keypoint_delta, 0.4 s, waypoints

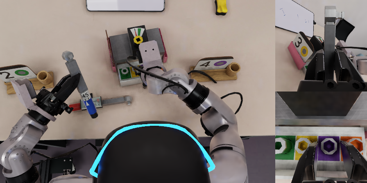R 29 638 285, -15 76 63, 97 0 24, 31. L -157 486 192, 56 1 83, 68 -59 -45, 14. Camera 671, 0 95 30, 100 0 0

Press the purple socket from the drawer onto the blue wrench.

R500500500504500502494500500 L500500499491508507510492494
